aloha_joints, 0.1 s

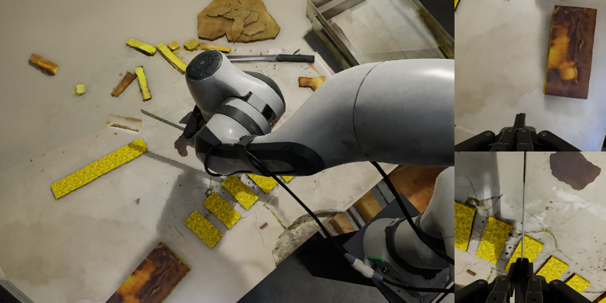R joints 53 12 -31 -132 8 125 -17, 414 -134 111, -25 -9 -96, 53 -84 -6, 17. L joints 145 38 -121 -154 29 129 71, 368 413 192, 6 -16 -98, -95 -30 0, 1. Camera 233 58 943, 24 -19 -95, -61 -79 0
[2.527, 0.656, -2.106, -2.692, 0.509, 2.260, 1.232, 0.01, 0.923, 0.204, -0.542, -2.297, 0.140, 2.180, -0.296, 0.19]

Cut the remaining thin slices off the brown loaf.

[2.527, 0.656, -2.106, -2.692, 0.509, 2.261, 1.232, 0.01, 0.880, 0.275, -0.570, -2.210, 0.078, 2.128, -0.382, 0.00]
